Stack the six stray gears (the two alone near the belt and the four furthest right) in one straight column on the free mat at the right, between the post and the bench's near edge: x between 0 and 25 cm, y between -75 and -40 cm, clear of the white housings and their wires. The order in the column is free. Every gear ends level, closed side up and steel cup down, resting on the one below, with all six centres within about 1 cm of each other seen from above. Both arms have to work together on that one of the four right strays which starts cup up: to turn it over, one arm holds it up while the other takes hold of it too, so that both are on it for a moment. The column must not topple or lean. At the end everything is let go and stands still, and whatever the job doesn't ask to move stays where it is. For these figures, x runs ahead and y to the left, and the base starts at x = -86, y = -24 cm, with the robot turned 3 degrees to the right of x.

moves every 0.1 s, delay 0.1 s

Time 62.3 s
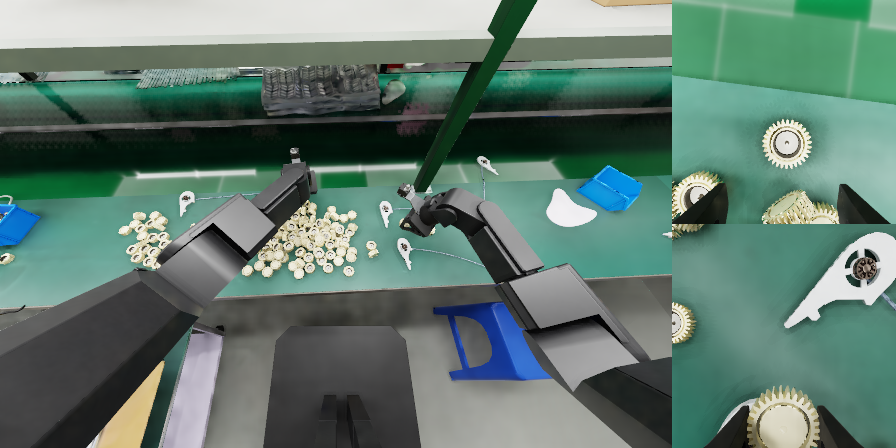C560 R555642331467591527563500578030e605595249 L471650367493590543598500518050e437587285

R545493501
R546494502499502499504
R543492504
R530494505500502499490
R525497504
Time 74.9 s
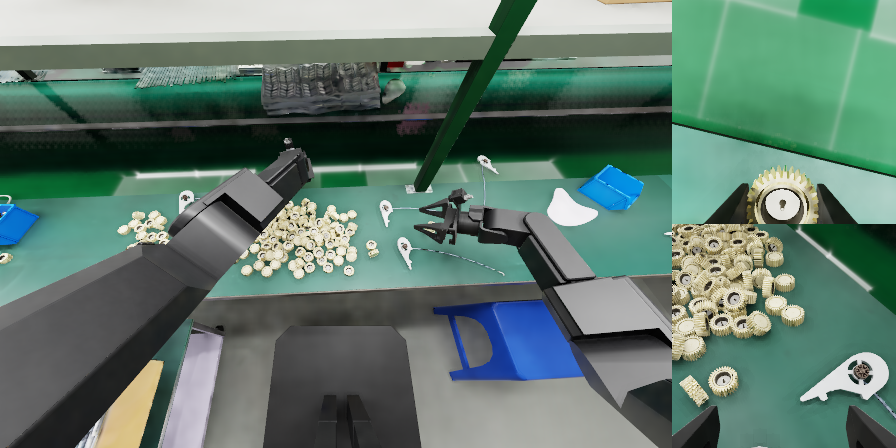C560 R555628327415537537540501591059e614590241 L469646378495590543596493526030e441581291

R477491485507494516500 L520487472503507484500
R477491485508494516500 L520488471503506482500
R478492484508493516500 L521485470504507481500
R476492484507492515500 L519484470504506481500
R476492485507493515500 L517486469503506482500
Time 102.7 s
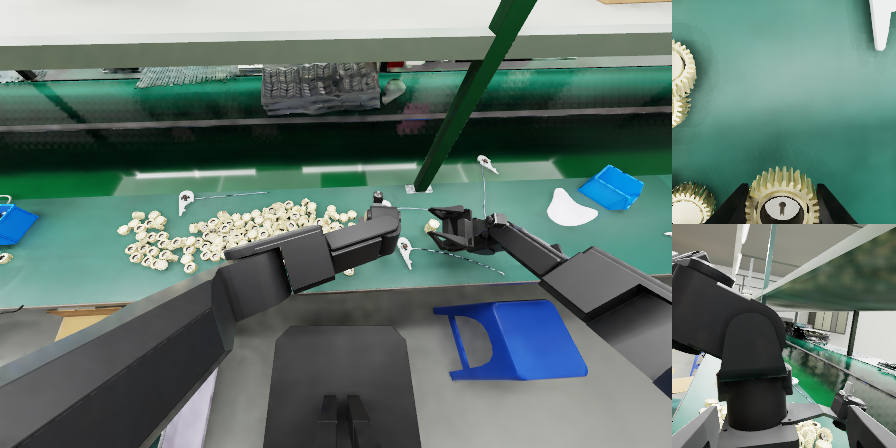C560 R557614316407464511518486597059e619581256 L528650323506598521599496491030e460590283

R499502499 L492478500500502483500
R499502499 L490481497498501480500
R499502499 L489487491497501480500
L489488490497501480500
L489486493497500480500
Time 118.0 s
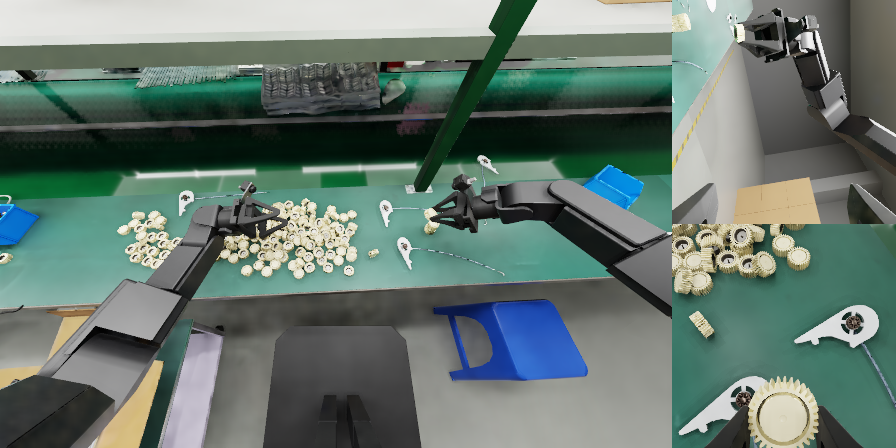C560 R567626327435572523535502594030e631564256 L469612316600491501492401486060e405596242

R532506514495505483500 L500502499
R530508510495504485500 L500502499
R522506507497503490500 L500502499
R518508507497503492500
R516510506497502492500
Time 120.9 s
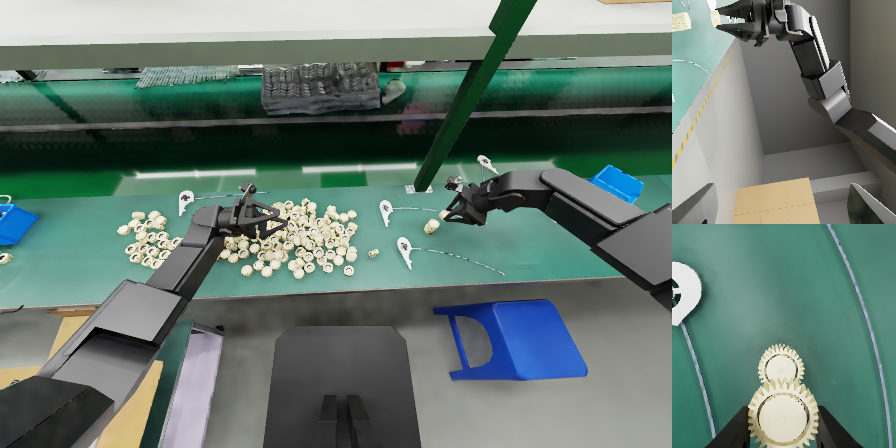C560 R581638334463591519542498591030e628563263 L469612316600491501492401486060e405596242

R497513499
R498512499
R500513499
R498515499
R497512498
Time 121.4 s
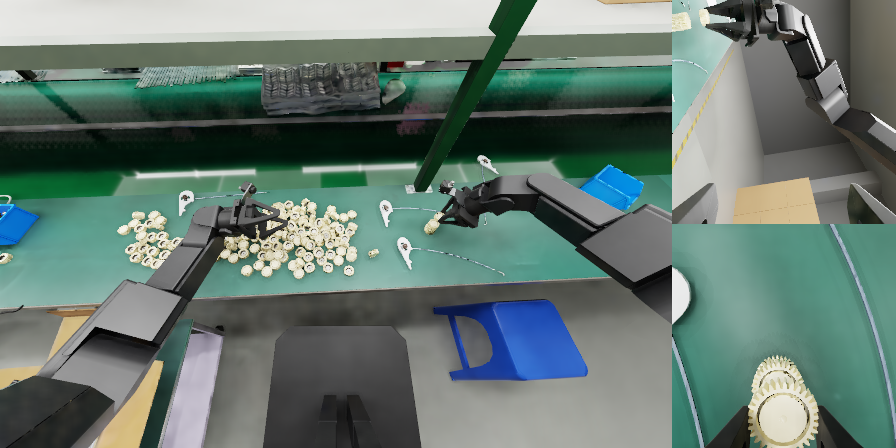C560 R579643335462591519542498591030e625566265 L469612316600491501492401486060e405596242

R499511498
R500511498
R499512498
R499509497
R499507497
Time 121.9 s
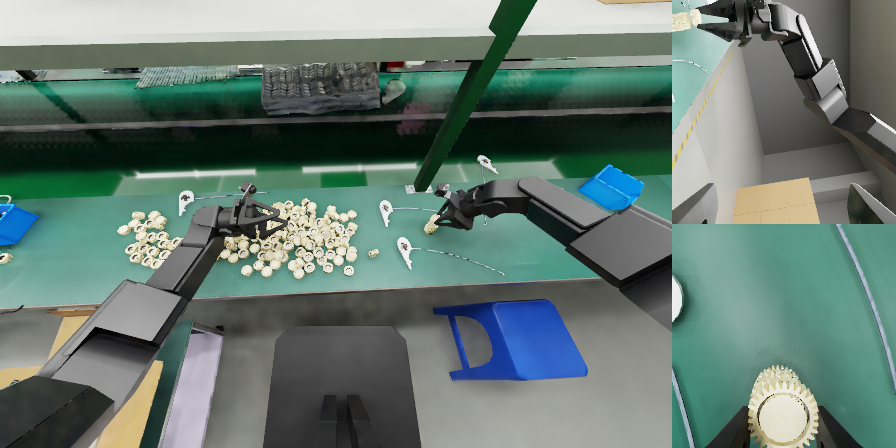C560 R578647336462591519542499591030e623567266 L469612316600491501492401486060e405596242

R501507498
R500507497
R500505497
R500504497
R500504497
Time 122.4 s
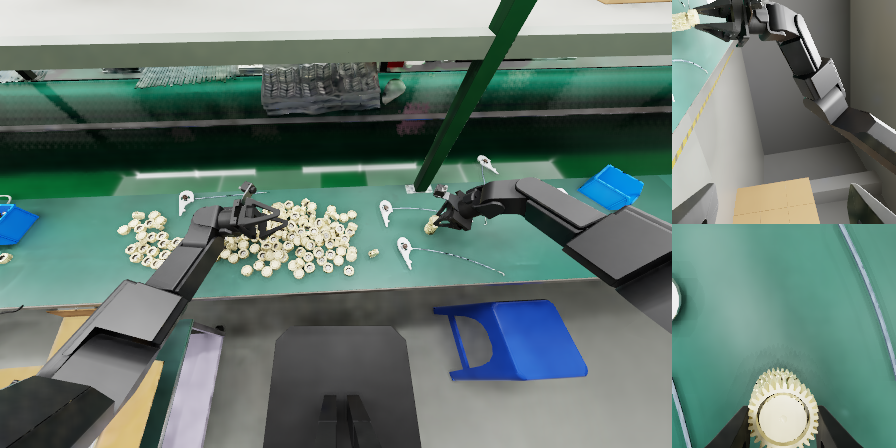C560 R579648336462591519542499591030e623568266 L469612316600491501492401486060e405596242

R500504497
R500503497
R500502498
hold
hold
hold
R500502499
R501502499
R501502499
R501502499
R501502499
R501502499
R500502499
R500502499
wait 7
R500503501
R499504501
R499504501
R500504501
R500505500499500500531
R499504500499500500531
R498504501500500500520
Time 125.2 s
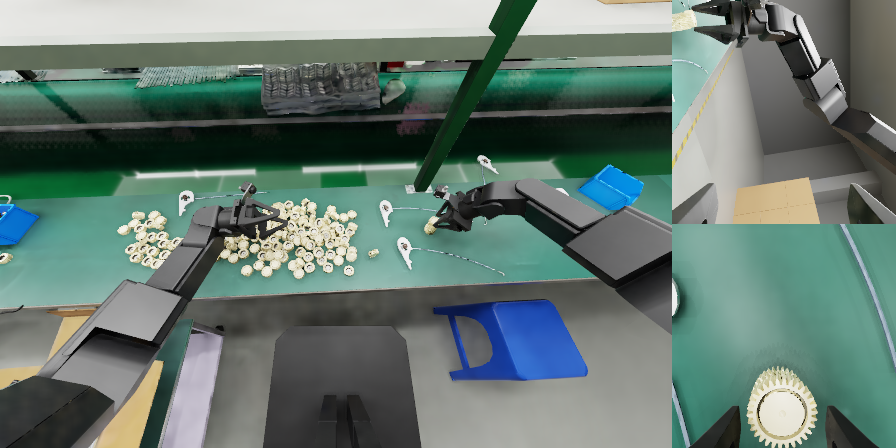C560 R579648336462591519543499590057e623568266 L469612316600491501492401486060e405596242

R498503501
R498503500
R499503500
R500503500
R501498500
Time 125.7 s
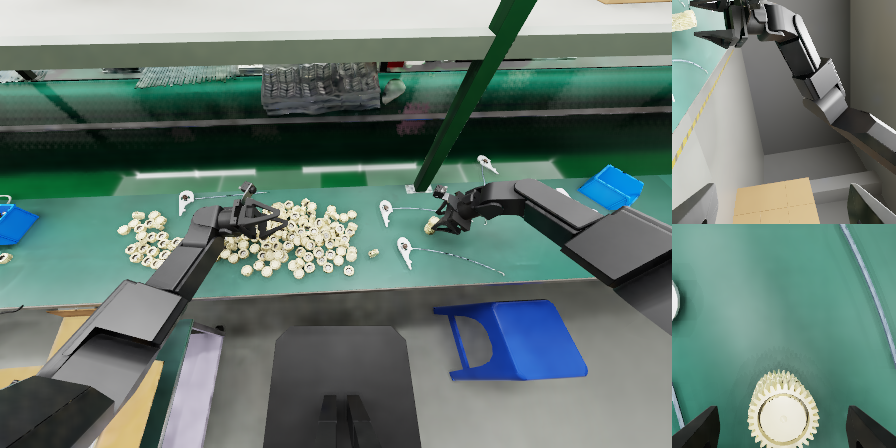C560 R578648336462591519542499591059e623568266 L469612316600491501492401486060e405596242

R501492500
R500483501
R500476501
R494472498503503501492
R491472495505506502492
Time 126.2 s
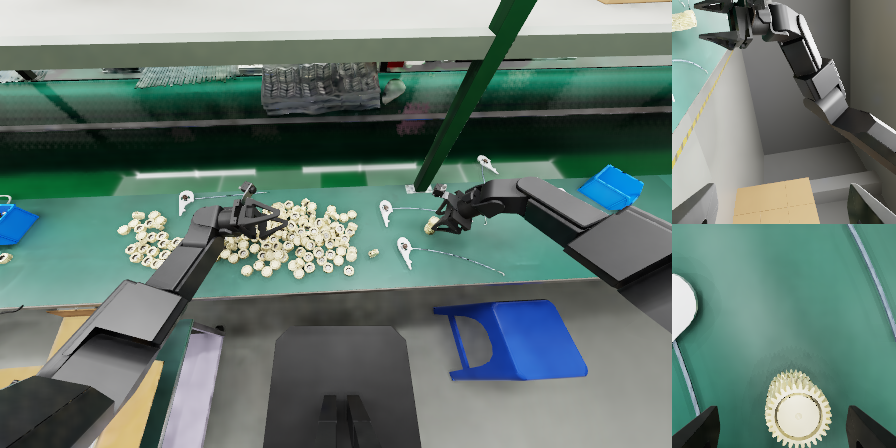C560 R577643335463591519546500589056e624568264 L469612316600491501492401486060e405596242

R477482483506508505500
R469491476506510506500
R473494479503505505500
R474493482504506505500
R474493487507512505500
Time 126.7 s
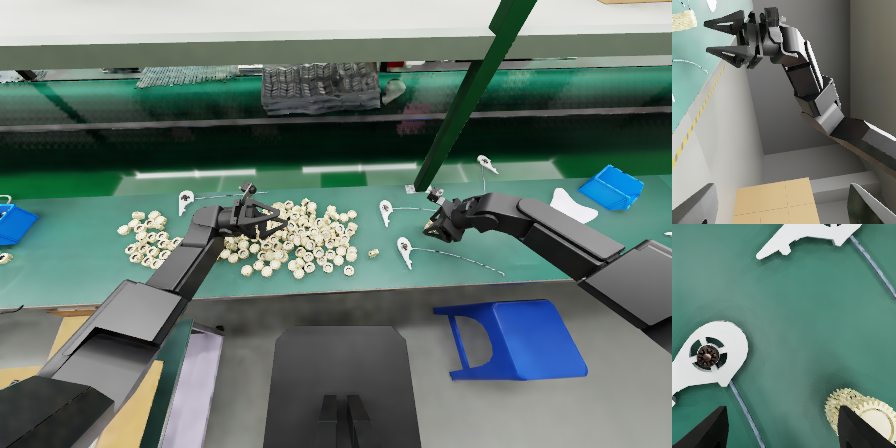C560 R568640329463587532562497579051e627573252 L469612316600491501492401486060e405596242

R470496479505507505500
R466499475504507505500
R464496481506511506500
R465495480505508507500
R465495480505508506500
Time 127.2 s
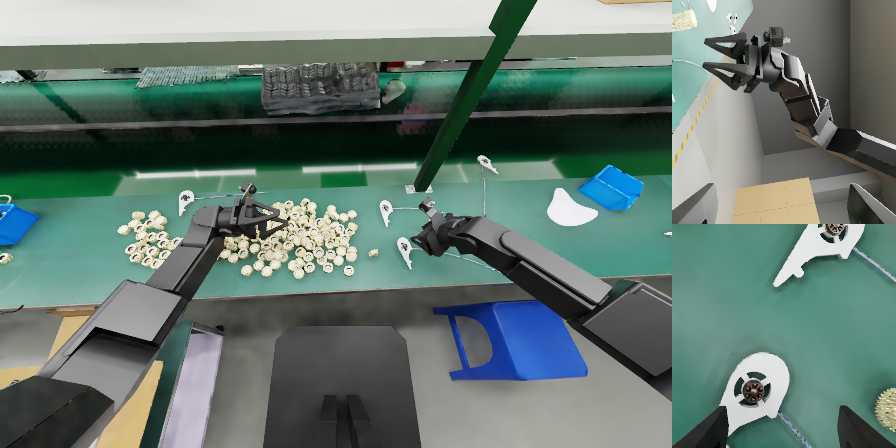C560 R556642318466582545576496565051e623581241 L469612316600491501492401486060e405596242

R468494483506511506500
R467495481505508507500e479527474
R467497480505509507500e475528472
R472496484506513507500
R472497483504509506500
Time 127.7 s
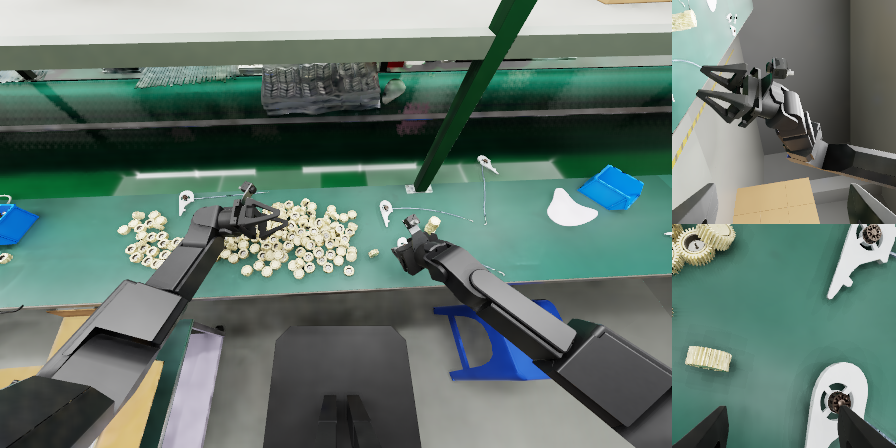C560 R543643311472575560588495547051e613593230 L469612316600491501492401486060e405596242

R474501486503507505500
R481502493503506504500
R482506492502505504500
R490505495501503502500
R495508498
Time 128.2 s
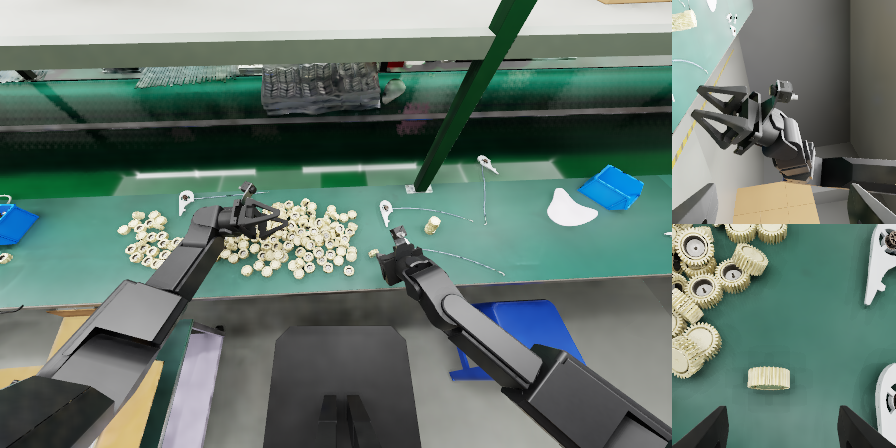C560 R533643307473570567593499538051e603600224 L469612316600491501492401486060e405596242

R499510501
R499511502
R497509502500501500500
R498507503
R498507504
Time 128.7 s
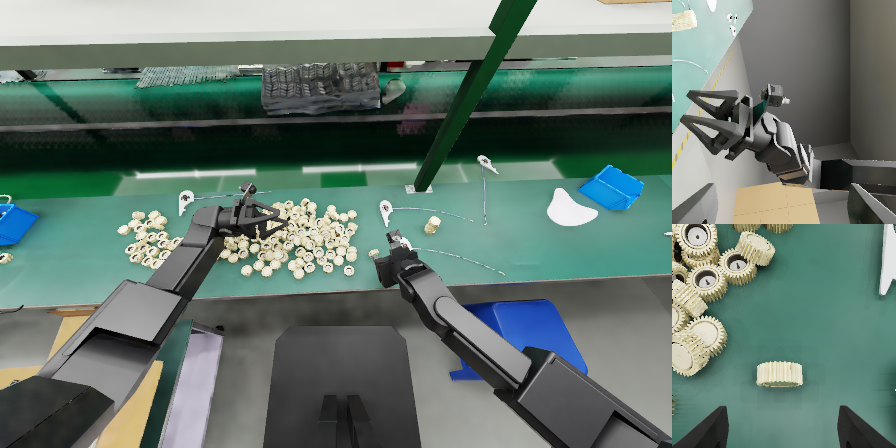C560 R532647307474570566593500537051e601602223 L469612316600491501492401486060e405596242

R500507505
R501506504
R500503504
R499500504
R499499504
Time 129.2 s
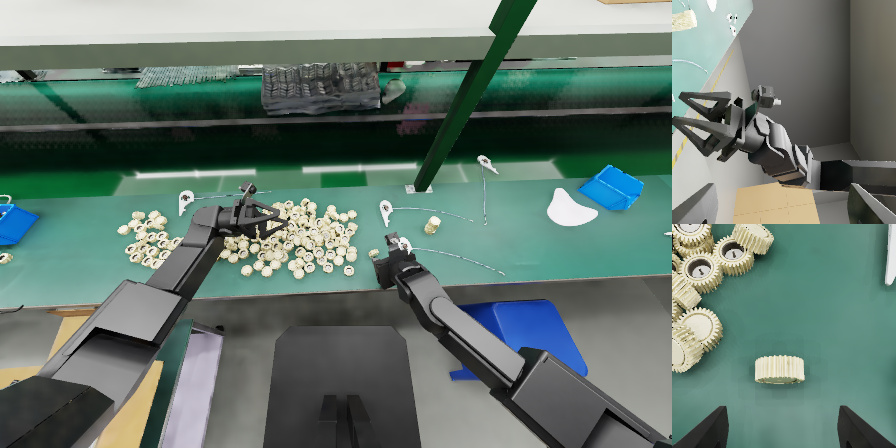C560 R533650307475571566593499536051e600602223 L469612316600491501492401486060e405596242

R499498505
R499498505
R500498505
R500499503
hold
hold
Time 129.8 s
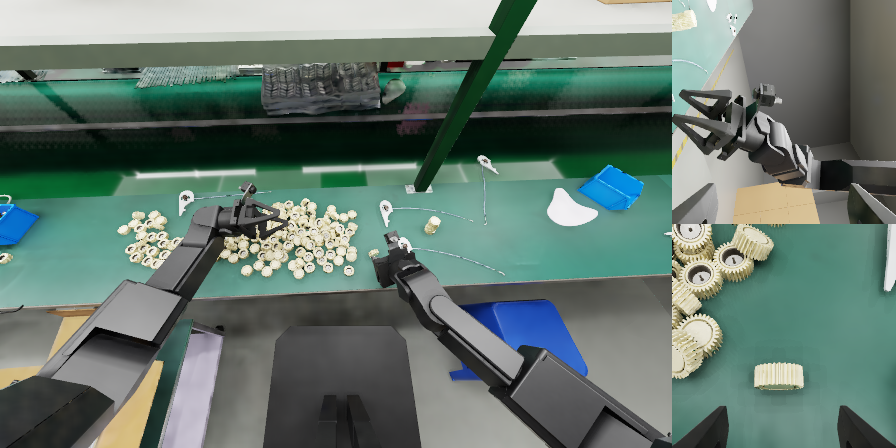C560 R533649308475570567593499536051e600602224 L469612316600491501492401486060e405596242

hold
R499503502
R498505503
R497512505
R496518506
R497521505
R499519504
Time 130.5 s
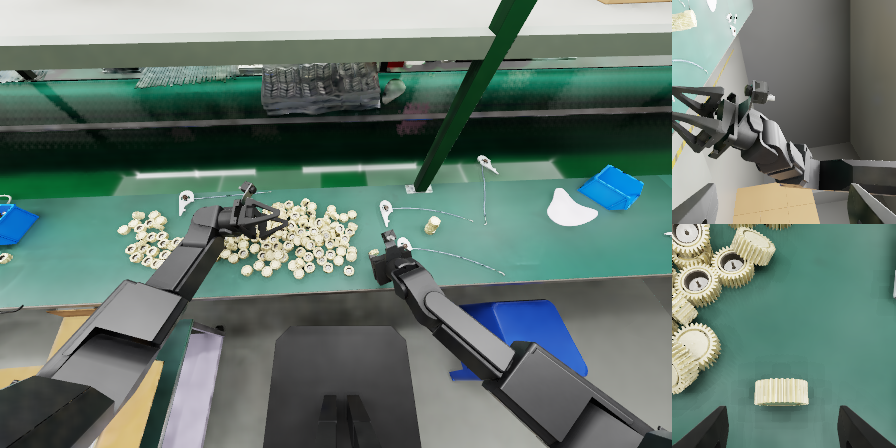C560 R531654311474569567593499537051e598603226 L469612316600491501492401486060e405596242

R499516503
R499512502
R499510501
R499510501
R499510502
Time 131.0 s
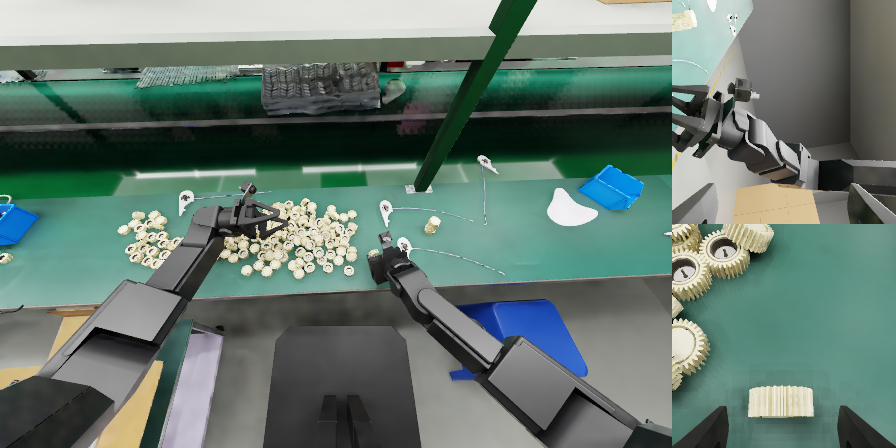C560 R531658312475570567593499536051e596604228 L469612316600491501492401486060e405596242

R499509502
R498508501
R499508501
R499506500
R500504500
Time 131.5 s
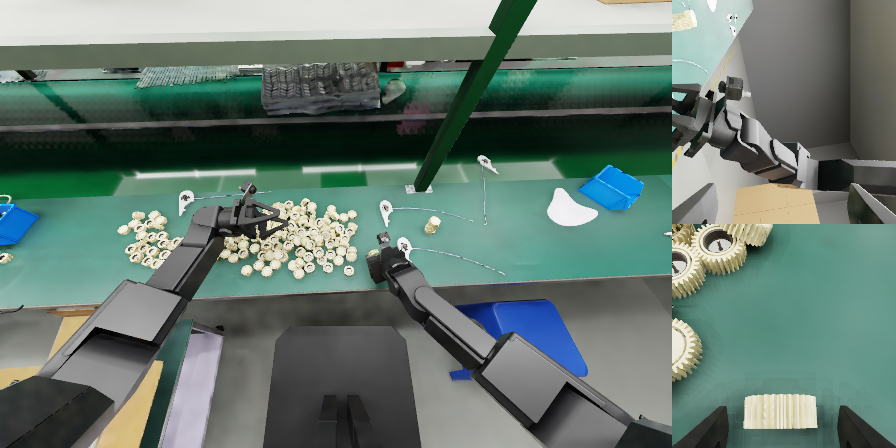C560 R530661313475570567593499536051e594605229 L469612316600491501492401486060e405596242

R499503499
R499502499
R499502499
R500502499
R500502499
hold
R500502499
R500502499
R500502499
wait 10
R500501500500500501472
R500501500500500501472
R501502500500500500485
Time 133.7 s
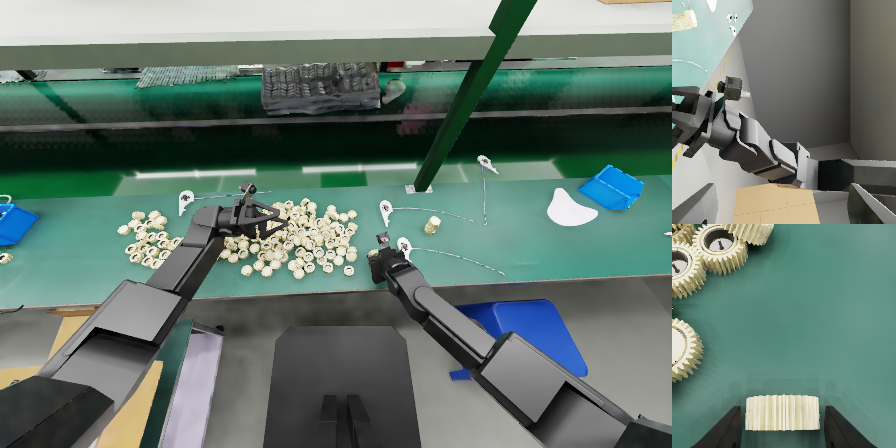C560 R530661313474570567593500537030e594605229 L469612316600491501492401486060e405596242

R501501501501500500494
R501501501501500500494
R501502500500500500494
R501496500500500500504
R501489499
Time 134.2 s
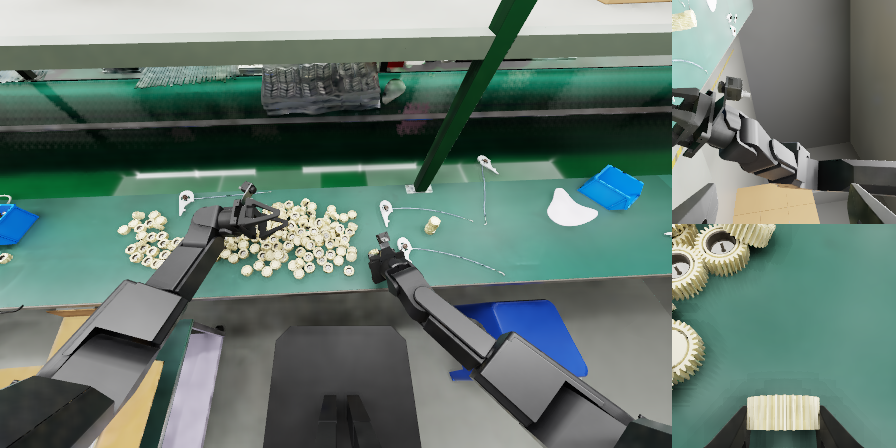C560 R530661313474570567593500537030e595605229 L469612316600491501492401486060e405596242

R502475498501499499490
R501463497502498499504
R506462499502494496500
R508467499502491493500
R510476503502489490500
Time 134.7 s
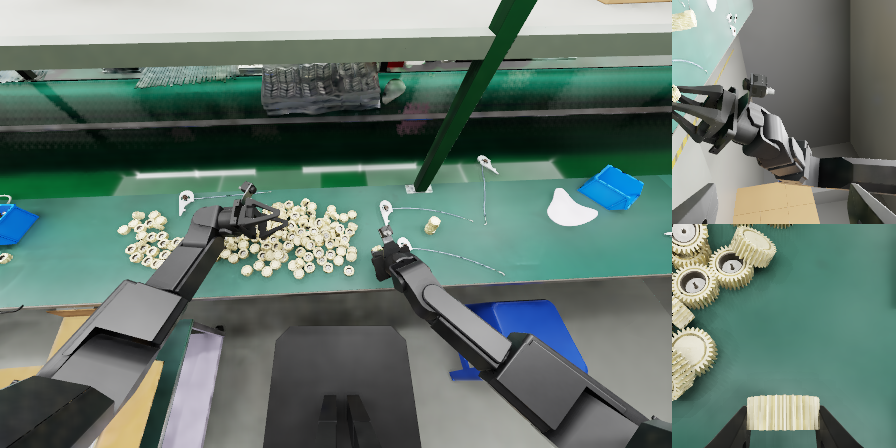C560 R532651310476574562591494542030e600602231 L469612316600491501492401486060e405596242

R510480509503487488500
R512483513503486486500
R513487511502486486500
R513487510502486486500
R513487509502486486500
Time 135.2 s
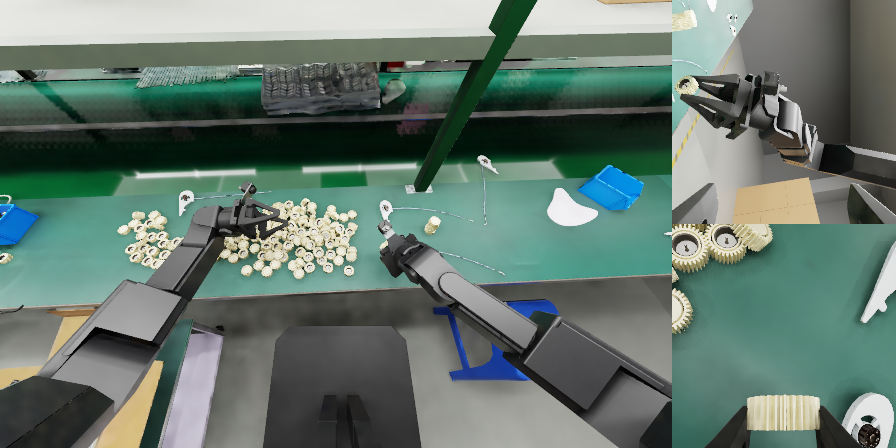C560 R538646313480580556575475562030e609595240 L469612316600491501492401486060e405596242

R513487509502486486500
R513488510502486486500
R512488510501486486500
R514488509501486485500
R513487510502486486500
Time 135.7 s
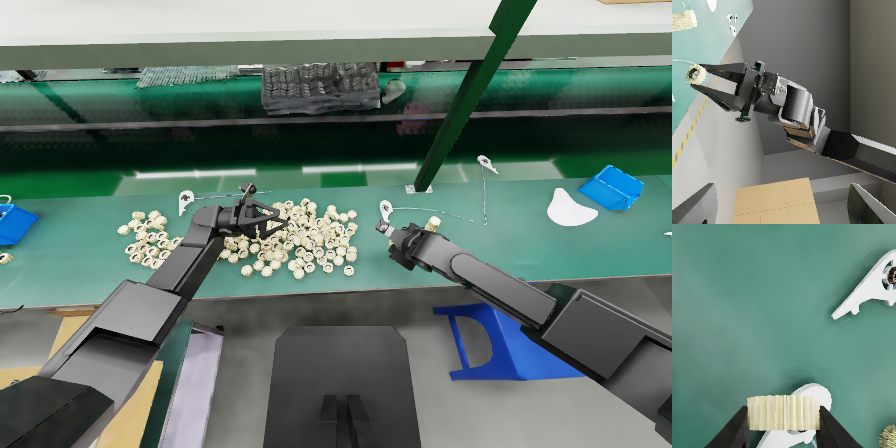C560 R544643316489586550548461578030e615587250 L469612316600491501492401486060e405596242

R513488509502486486500
R514488509502486486500
R513489508501487486500
R514489509501487485500e506486515
R513489509501486486500
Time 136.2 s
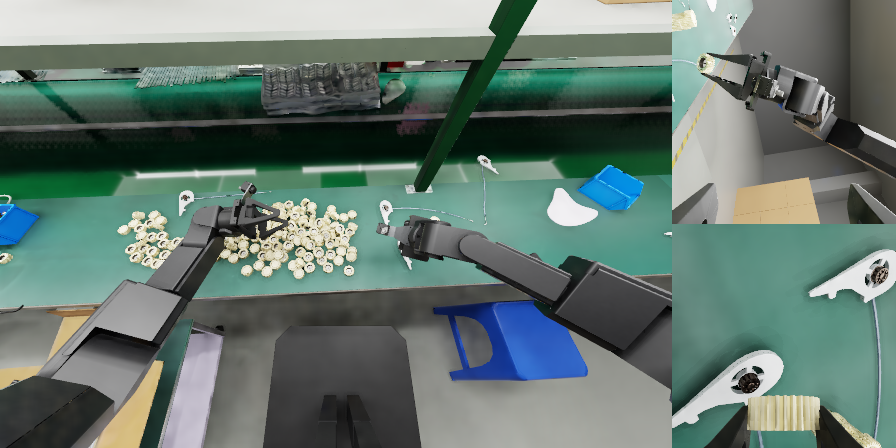C560 R550639319499588547516453587030e618579259 L469612316600491501492401486060e405596242

R514490509501487486500
R518490509501487485500
R516491509501487486500
R516491510501487485500
R516491509501487485500
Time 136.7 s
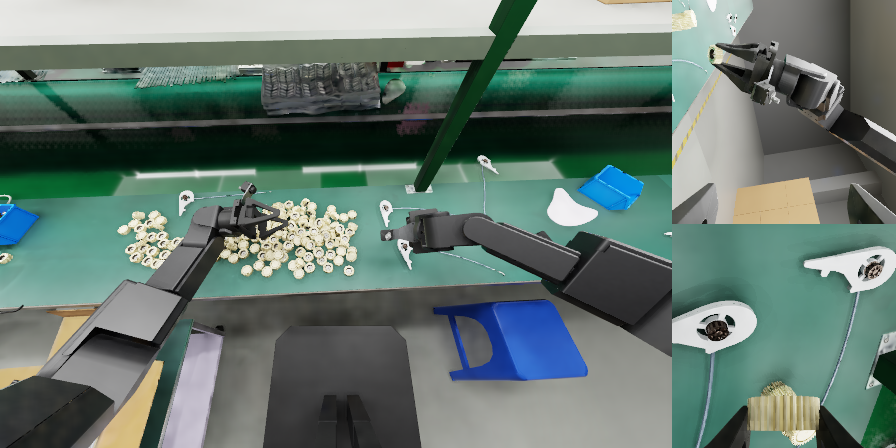C560 R556635321509588547482455587030e619572266 L469612316600491501492401486060e405596242

R516491509501488485500
R518492508500488485500
R517493509500487485500
R519493510500488485500
R519493509500488485500
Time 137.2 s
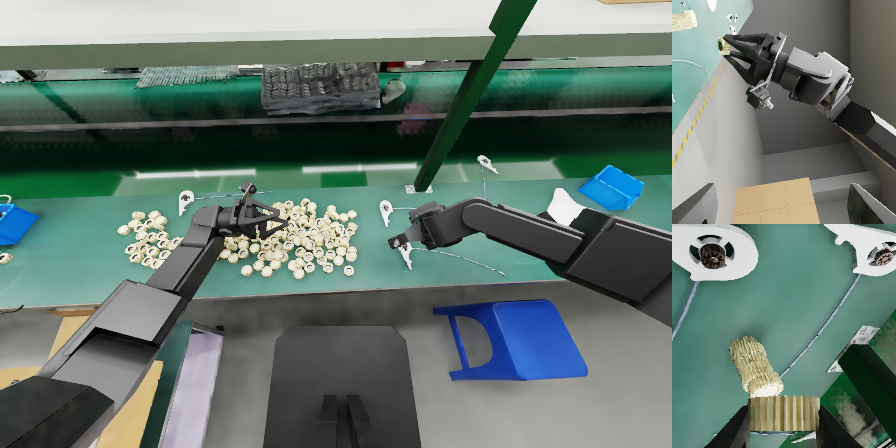C560 R562632324520584550451464579030e619566274 L469612316600491501492401486060e405596242

R519493509501488485500
R518493508500488485500
R517493508500488485500
R517492509500488485500
R516493508499488485500
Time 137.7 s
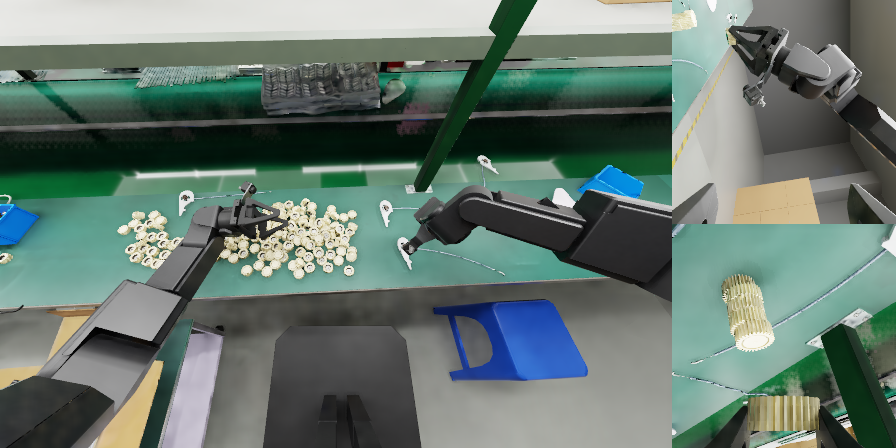C560 R569629327529578555426482565030e618560279 L469612316600491501492401486060e405596242

R516493509500488485500
R513497508500489488500
R512502508500490490500
R509506506500494493500
R508507505500498496500
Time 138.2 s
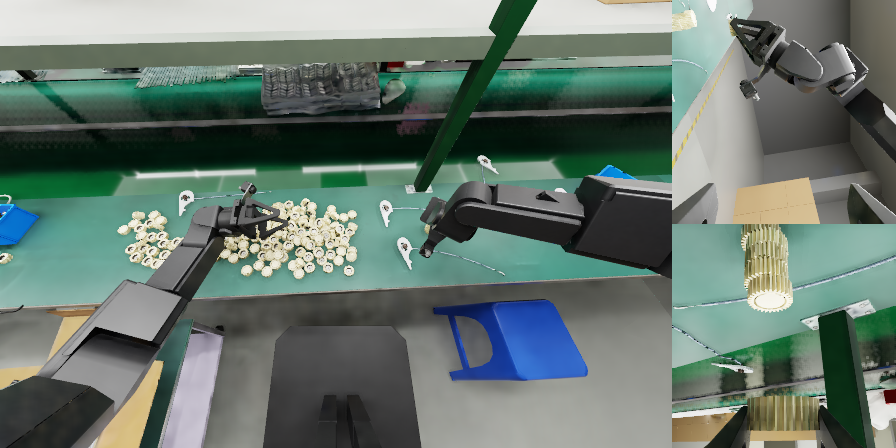C560 R574628330534572560414498551030e617554284 L469612316600491501492401486060e405596242

R506507505
R505506506
R503504506e497494507
R502504505e496495507
R501504505
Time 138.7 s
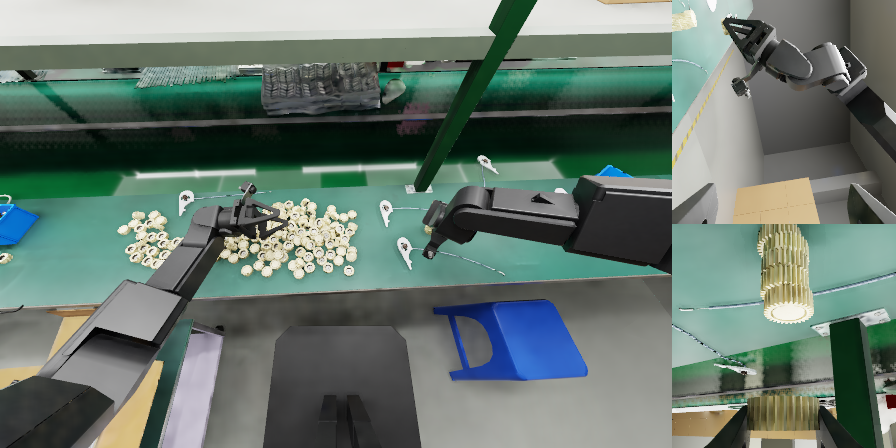C560 R577632331535572560414500551030e616553285 L469612316600491501492401486060e405596242

R500504505
R499502504
R498500503
R498500503
R498500503
R499500503
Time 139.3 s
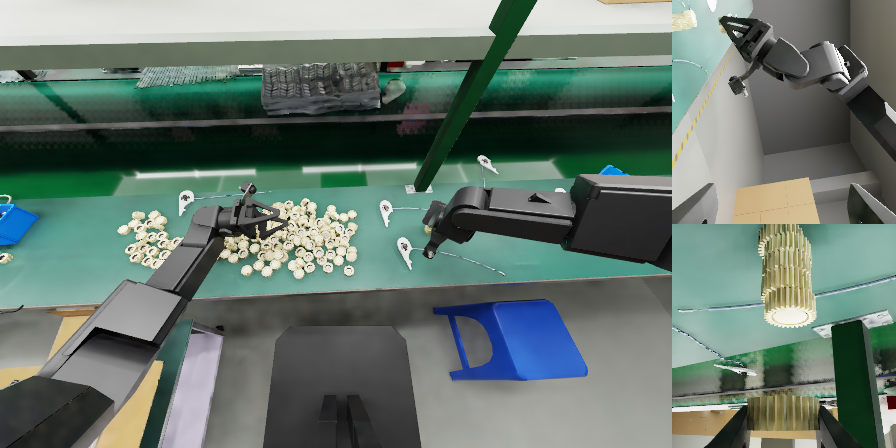C560 R577633332535572560414500551030e615553286 L469612316600491501492401486060e405596242

hold
hold
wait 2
R500504501500499499500
R500506502
R501512503
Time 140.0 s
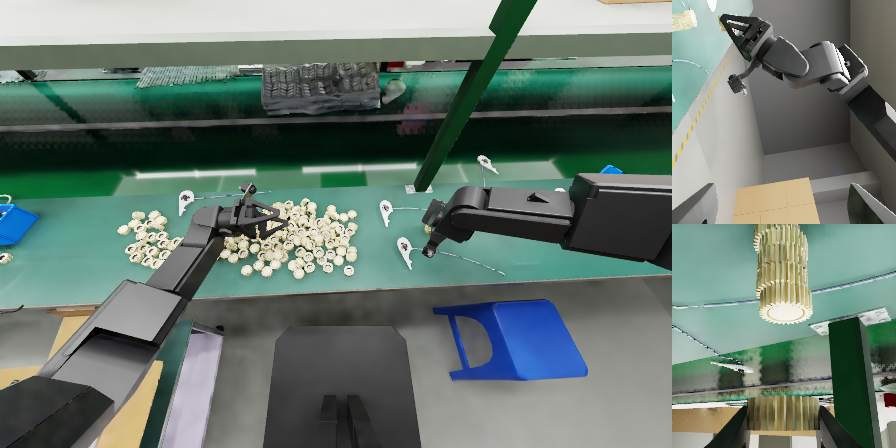C560 R577633333535571561413500550030e615553287 L469612316600491501492401486060e405596242

R502517506
R504519505
R505518503
R505516500
R504513498
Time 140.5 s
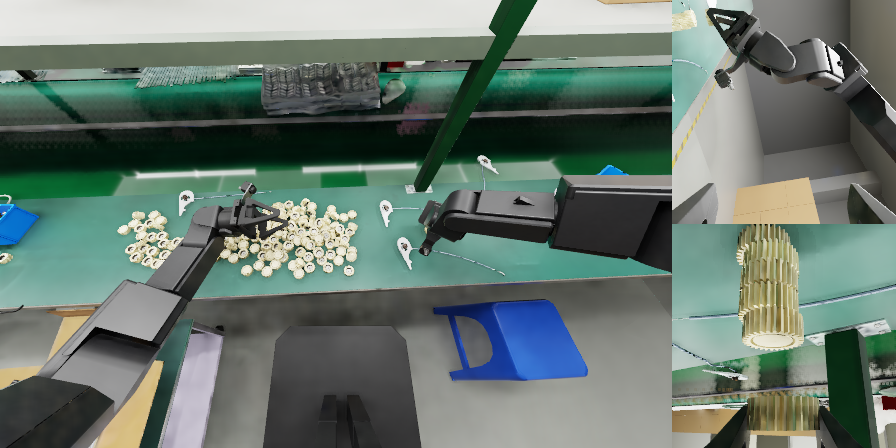C560 R578639337535571562413499549030e612554289 L469612316600491501492401486060e405596242

R502511498
R501512498
R502513497
R503514496
R502513495
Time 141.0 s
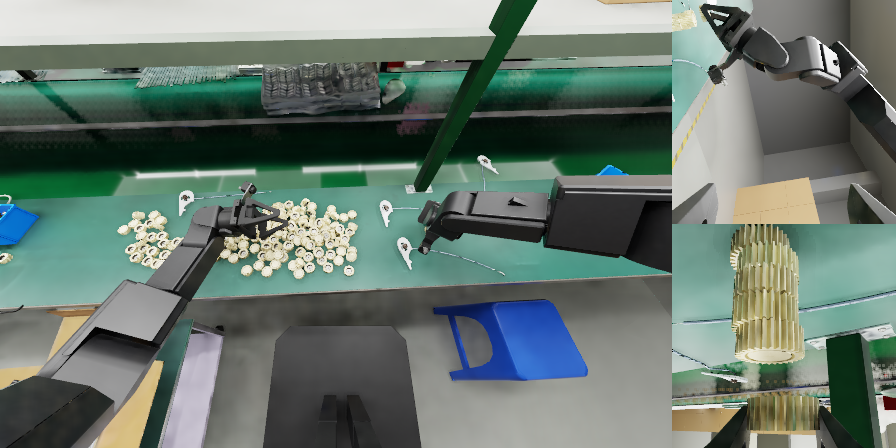C560 R579641339535570562413499550030e611555289 L469612316600491501492401486060e405596242

R501513494
R500511493
R501510492498500500490
R501509492498500500504
R501509492
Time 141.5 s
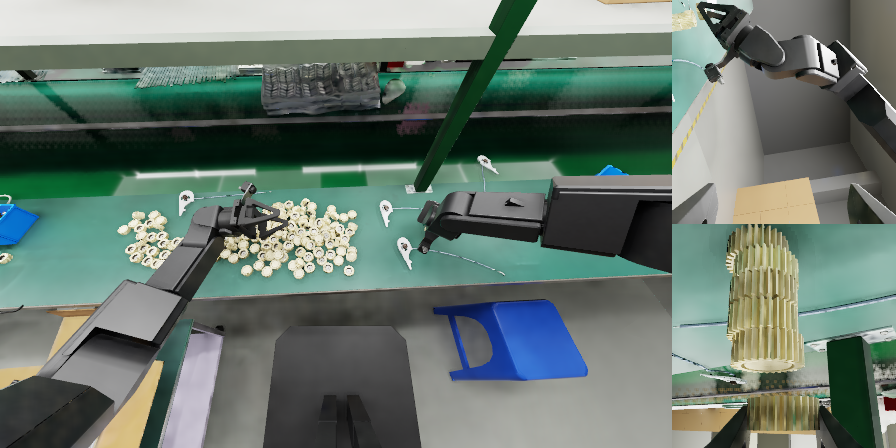C560 R579642340535570562413499550030e610555290 L469612316600491501492401486060e405596242

R501509492
R501509492
R501507494
R501504497
R501502499
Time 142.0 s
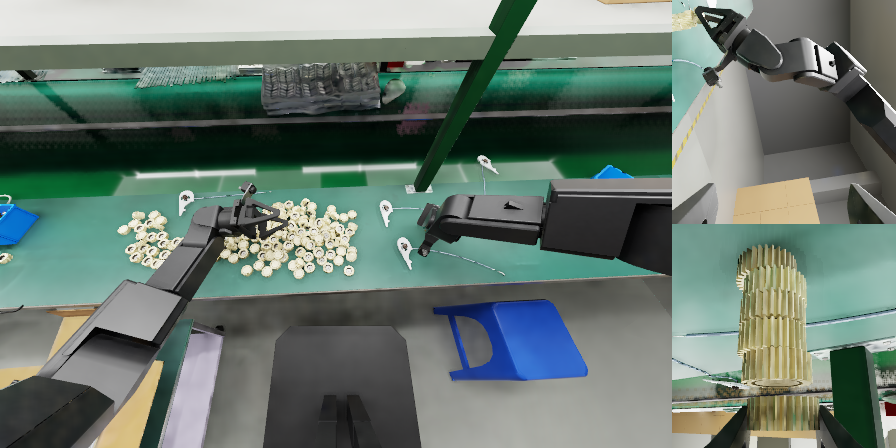C560 R579644338535571561413500550030e610556289 L469612316600491501492401486060e405596242

R501502499
R501502499
R500502499
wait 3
R501502500500500500490
R502503500500500500504
R503503500
R503504499
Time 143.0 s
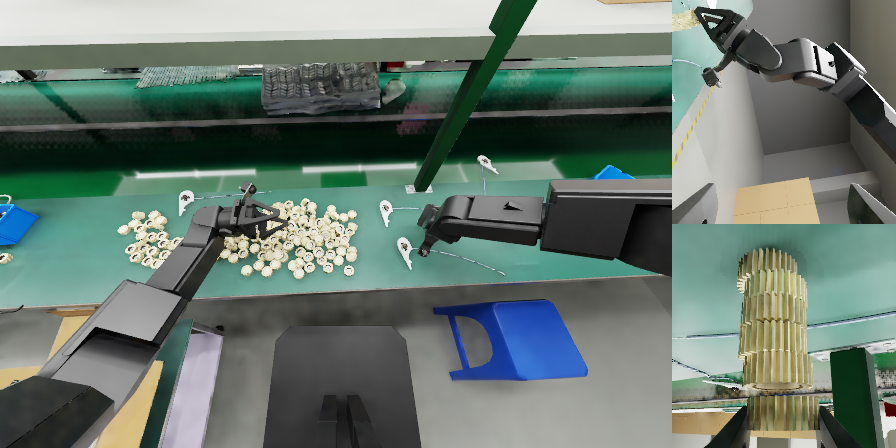C560 R579644338535571561413500549030e610556289 L469612316600491501492401486060e405596242

R502503499500500500531
R502503499500500500531
R501502500500500500520
R501503499
R501502499
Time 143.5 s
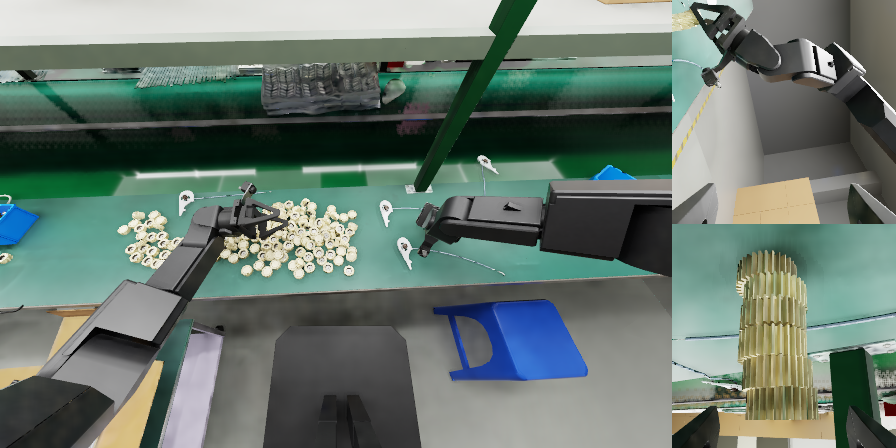C560 R579645338534571561413500549059e610556289 L469612316600491501492401486060e405596242

R501502499
hold
R498498499
R496495499
R494490498
R494486497
R492476496
R493470495
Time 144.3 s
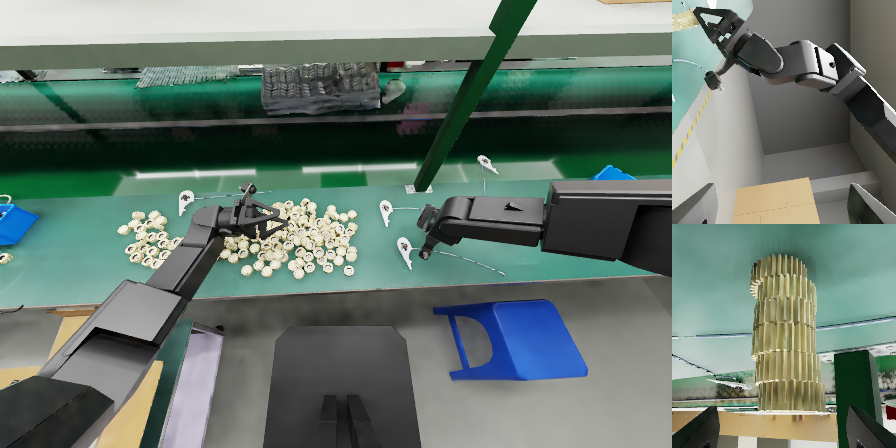C560 R579642334536572559413503550059e611556288 L469612316600491501492401486060e405596242

R491462493
R489456493502499502500
R488456492503499503500
R489459491503499503500
R493470492502499503500
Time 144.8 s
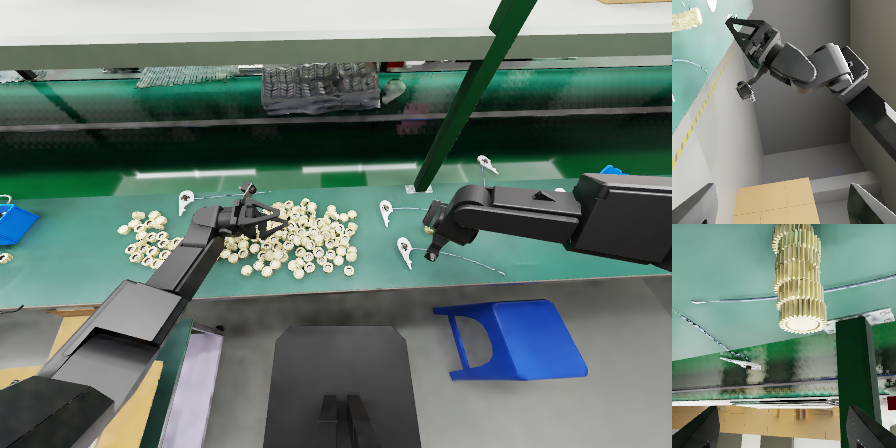C560 R576626328537572559414503551059e617552285 L469612316600491501492401486060e405596242

R495480494502499503500
R498489496e503489502
R498494499e501490504
R500494502
R499493504
